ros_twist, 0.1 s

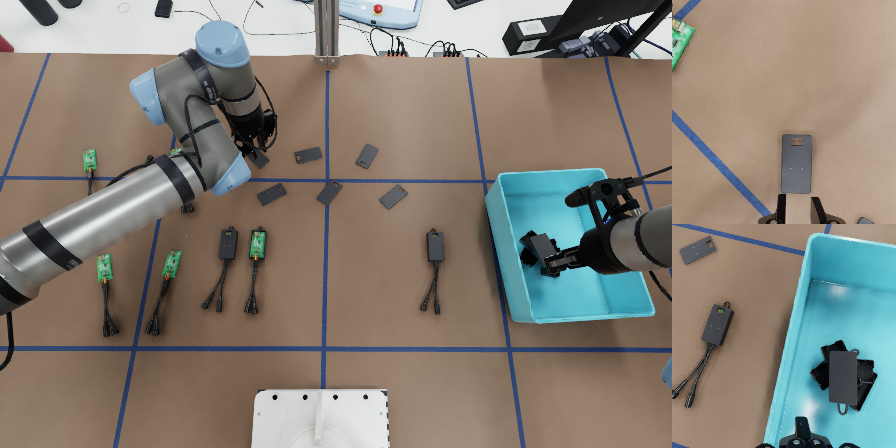R 349 -431 155, 8 7 -99, 27 -96 -5, 0. L 649 154 59, -1 0 -100, 70 -72 0, 26. Camera 193 -21 796, 34 -1 -94, -1 -100 1

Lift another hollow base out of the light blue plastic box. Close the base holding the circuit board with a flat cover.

right_twist: {linear: {x: -0.015, y: -0.063, z: -0.008}, angular: {x: -0.05, y: -0.02, z: -0.03}}
right_gripper: {position: 0.000}
left_twist: {linear: {x: 0.001, y: -0.004, z: 0.001}, angular: {x: 0.00, y: 0.00, z: 0.00}}
left_gripper: {position: 0.026}
